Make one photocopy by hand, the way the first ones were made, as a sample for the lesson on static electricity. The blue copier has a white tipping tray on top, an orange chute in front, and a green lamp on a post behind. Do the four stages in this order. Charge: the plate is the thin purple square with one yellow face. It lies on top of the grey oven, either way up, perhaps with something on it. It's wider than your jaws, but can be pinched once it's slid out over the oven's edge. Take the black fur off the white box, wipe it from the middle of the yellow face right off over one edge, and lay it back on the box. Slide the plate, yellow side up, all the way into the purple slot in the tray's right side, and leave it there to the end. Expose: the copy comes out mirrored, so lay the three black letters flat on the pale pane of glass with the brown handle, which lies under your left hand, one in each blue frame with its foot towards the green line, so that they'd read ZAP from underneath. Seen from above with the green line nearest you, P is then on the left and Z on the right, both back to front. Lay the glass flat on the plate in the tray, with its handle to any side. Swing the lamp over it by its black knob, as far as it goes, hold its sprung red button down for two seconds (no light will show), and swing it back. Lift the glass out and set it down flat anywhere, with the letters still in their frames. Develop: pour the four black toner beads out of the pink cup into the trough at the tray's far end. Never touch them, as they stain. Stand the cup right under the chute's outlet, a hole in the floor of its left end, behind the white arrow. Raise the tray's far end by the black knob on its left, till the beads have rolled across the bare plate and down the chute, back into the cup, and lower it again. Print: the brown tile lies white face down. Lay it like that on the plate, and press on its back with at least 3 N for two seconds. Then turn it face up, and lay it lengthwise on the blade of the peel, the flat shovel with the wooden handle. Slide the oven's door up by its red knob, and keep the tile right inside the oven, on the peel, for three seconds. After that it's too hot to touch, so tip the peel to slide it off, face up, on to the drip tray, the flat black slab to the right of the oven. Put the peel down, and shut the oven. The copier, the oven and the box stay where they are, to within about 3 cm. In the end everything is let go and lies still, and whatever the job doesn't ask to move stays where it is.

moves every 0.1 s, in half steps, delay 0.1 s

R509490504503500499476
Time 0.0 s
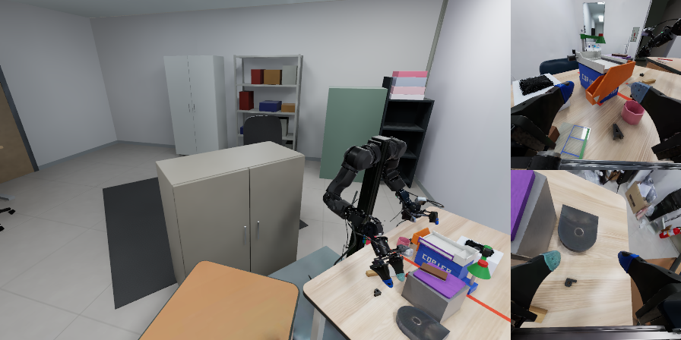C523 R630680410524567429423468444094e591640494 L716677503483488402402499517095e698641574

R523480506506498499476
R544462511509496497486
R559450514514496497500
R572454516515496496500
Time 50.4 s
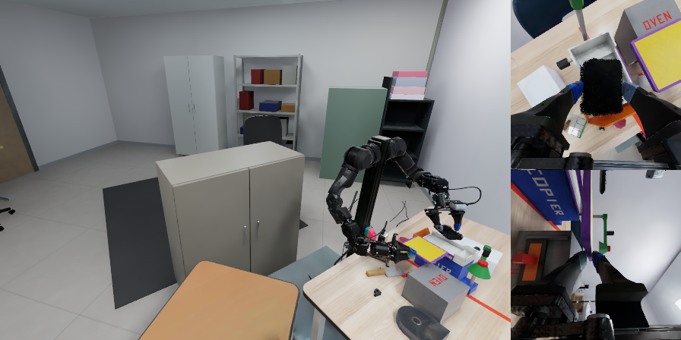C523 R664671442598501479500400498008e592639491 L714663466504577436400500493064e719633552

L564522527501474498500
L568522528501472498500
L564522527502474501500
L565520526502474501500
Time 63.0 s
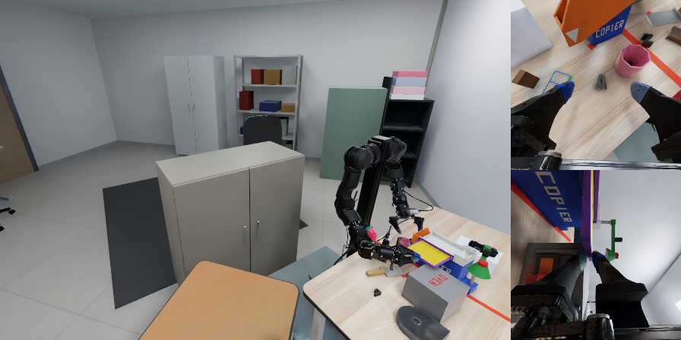C523 R673679445597501477501400500008e607646498 L706702511496558419400500504094e705629586

R540500523
R540500523
R542500524
R542500524e499500497
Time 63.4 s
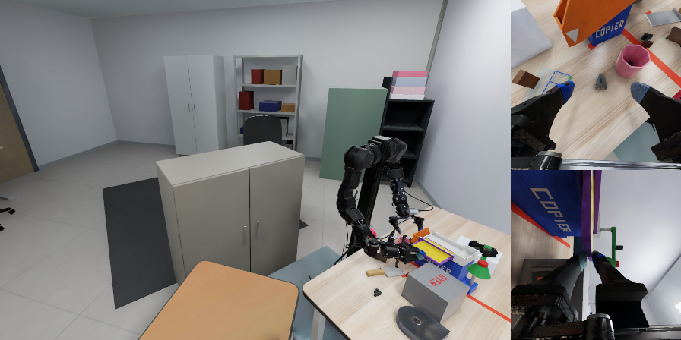C523 R681679449597501477500400500008e609647500 L706702511496558419400500504094e705629586

R540500523e496498492
R534500521
R523500513
R521502512
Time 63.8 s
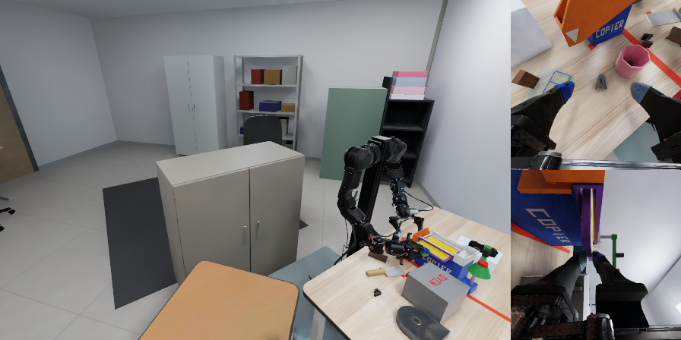C523 R687679453597500476500400499008e610647500 L706702511496558419400500504094e705629586

R521502512e497498486
R521500512e494496484
R512502508
R509502504
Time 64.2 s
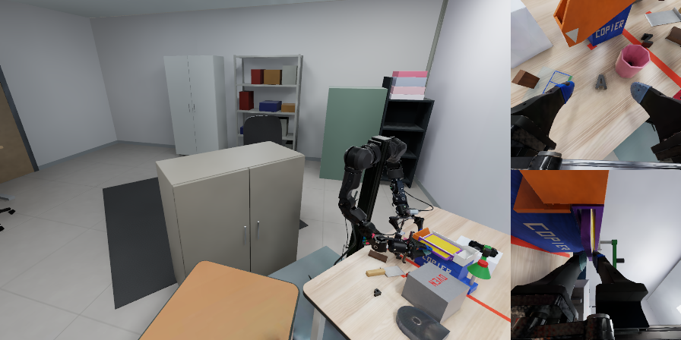C523 R691679455597500477500400499008e610647499 L706702511496558419400500504094e705629586

R512500504
R514502505
R514502507
R508502506e495498487
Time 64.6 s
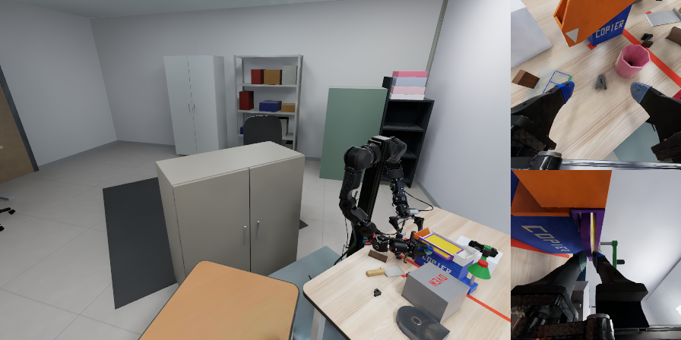C523 R692679455597500477500400499008e610647499 L706702511496558419400500504094e705629586

R507500505e493496485
R507502505
R505502503
R505502503
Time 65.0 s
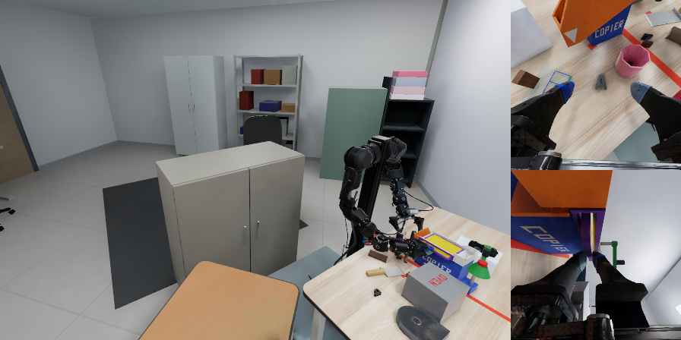C523 R692679455597500476500400499008e610647497 L706702511496558419400500504094e705629585

R505500503
R505500503
R505502503
R505502503
R505502503
R505502503
R505502503
R505502503
R503502502499498502517 L499504497500502500494
R503502502500498500517 L499510494498502499494
R502500501500500500512 L501518491498500499488
L500526490502500501488
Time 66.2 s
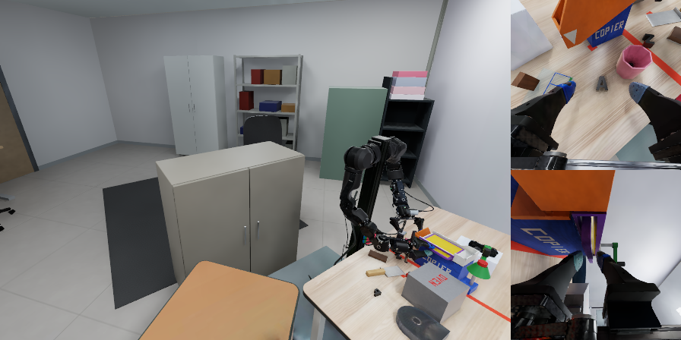C523 R693679456597501478501400499023e610647497 L706704509497557418400501505084e705631584

R487500501 L501528488502500501488
R478500504 L502530487500500500488
R457504509504502501500 L500522493500500500488
R443506509506504502500e447492510 L500510500502500501488
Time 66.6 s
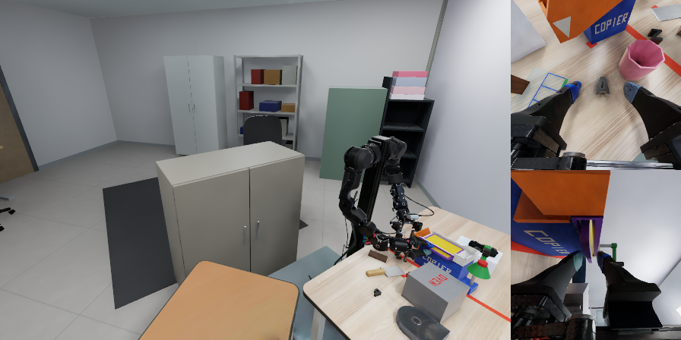C523 R690679457597500477500400498023e607646499 L706709507496557418400501505066e703635581

R447512510519508504500e450490516 L501502503502500501488
R460516511530512506500 L501500503500500500491
R469514510535514505500 L502500501501500498495
R471512504535514505500 L502502504
